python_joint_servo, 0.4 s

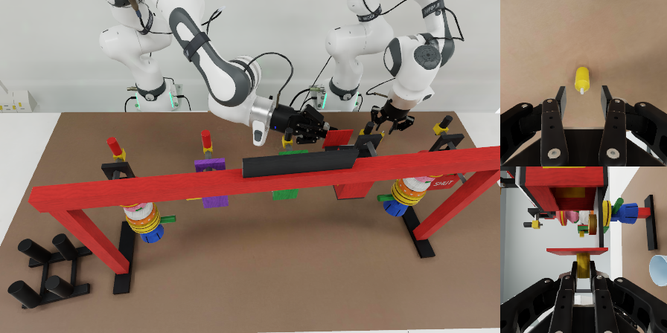R joints 22 18 25 -109 144 143 -68, 505 202 267, 39 92 -1, 0 -1 -100, 19. L joints 4 -28 0 -160 7 123 -151, 308 475 67, -16 8 -98, -44 -90 0, 42. Camera 1047 -42 876, -58 3 -81, 3 100 2
right.servo_j([0.383, 0.306, 0.432, -1.903, 2.514, 2.489, -1.183])
right.gripper.move(0.019)
left.servo_j([0.064, -0.488, 0.005, -2.787, 0.127, 2.148, -2.633])
left.gripper.move(0.042)

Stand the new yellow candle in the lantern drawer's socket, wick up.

right.gripper.move(0.000)
left.servo_j([0.107, -0.428, -0.024, -2.830, 0.119, 2.260, -2.623])
